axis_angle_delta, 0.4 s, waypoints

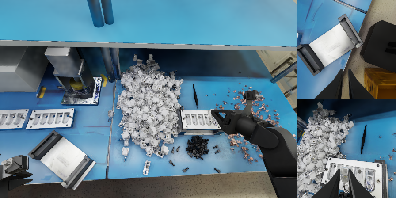R 618 -355 128, 71 36 -61, 14 -92 -38, 15. L 452 205 133, 11 -32 -94, -94 -34 0, 10. Camera 432 -68 553, 50 -10 -86, -7 -99 8

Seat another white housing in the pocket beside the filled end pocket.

right position: 0.7 -1.5 -1.5; rotation: 0.83 0.03 -0.56 2.7; gripper: 0.0
left position: 0.0 0.0 0.0; rotation: 0.65 -0.06 0.76 0.1; gripper: 0.9
